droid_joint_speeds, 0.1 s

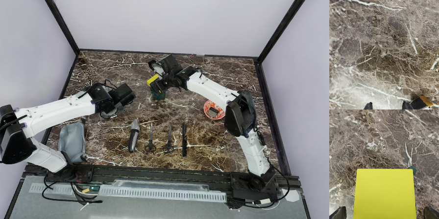R joints 48 136 120 -35 -1 -3, 433 36 119, 43 46 -78, 73 -68 0, 88. L joints -48 89 69 -62 -29 -74, 259 233 145, 43 23 -87, 46 -89 0, 32. Camera -121 -11 866, 48 1 -88, 5 -100 1

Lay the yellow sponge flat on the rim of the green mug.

[-0.10, -0.66, -0.63, -0.08, 0.04, 0.03, 0.04, 0.00, 0.00, 0.00, 0.00, 0.00, 0.00, 0.65]
